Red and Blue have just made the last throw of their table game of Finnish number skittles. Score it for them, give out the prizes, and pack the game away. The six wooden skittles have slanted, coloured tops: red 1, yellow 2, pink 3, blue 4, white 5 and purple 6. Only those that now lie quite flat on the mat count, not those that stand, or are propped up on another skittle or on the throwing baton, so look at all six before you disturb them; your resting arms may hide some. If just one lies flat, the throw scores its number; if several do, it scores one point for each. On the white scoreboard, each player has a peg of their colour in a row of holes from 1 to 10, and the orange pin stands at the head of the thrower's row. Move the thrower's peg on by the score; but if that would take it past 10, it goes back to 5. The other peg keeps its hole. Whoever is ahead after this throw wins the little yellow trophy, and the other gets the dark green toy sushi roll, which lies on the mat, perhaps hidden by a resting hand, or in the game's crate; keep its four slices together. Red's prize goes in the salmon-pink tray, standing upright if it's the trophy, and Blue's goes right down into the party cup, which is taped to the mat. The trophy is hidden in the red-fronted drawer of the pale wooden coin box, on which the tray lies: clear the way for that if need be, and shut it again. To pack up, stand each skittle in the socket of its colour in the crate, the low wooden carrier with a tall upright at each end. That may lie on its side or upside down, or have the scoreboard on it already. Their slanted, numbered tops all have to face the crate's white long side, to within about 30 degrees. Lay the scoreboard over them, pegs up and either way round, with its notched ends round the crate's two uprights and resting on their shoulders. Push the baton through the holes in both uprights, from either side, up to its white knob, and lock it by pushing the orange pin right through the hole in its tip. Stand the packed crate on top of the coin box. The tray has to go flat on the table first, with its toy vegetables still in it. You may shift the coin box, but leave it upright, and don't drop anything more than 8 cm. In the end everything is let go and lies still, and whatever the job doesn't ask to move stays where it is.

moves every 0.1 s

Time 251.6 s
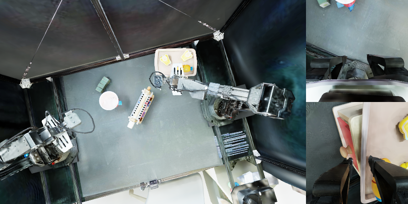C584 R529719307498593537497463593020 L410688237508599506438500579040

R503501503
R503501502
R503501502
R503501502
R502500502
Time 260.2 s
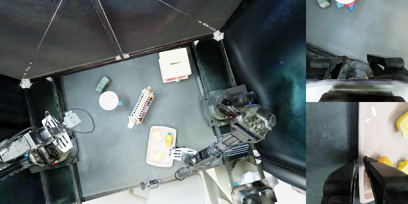C584 R530746209463593505408463512006 L410688237508599506438500579040

R501502502
R501501501
R501501502
R501501502
R501501502
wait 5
R500500500501500500514
R500500500501500500509
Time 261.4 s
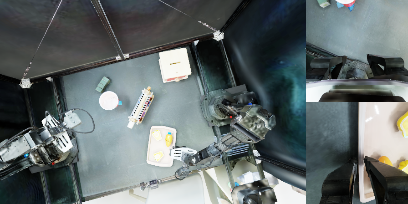C584 R530747210464593506408463512012 L410688237508599506438500579040

R499500500500501500506
R499499498
R499499497
R499500498
R503489498499499500500
R508478497497499501500
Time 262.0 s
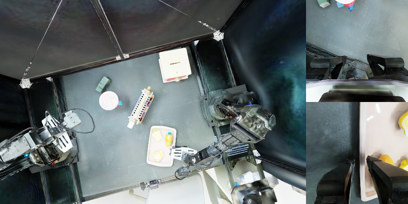C584 R531747210464593506408464513015 L410688237508599506438500579040

R510468496496498501500
R512466497496498501500
R512468511503497499500
R512470524510496498500
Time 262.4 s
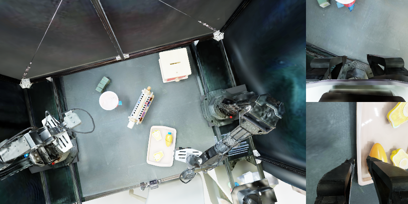C584 R535735211464593505407464510015 L410688237508599506438500579040

R509475547515495496500
R506479563518495495500
R503484576519496494500
R501486582519497495500
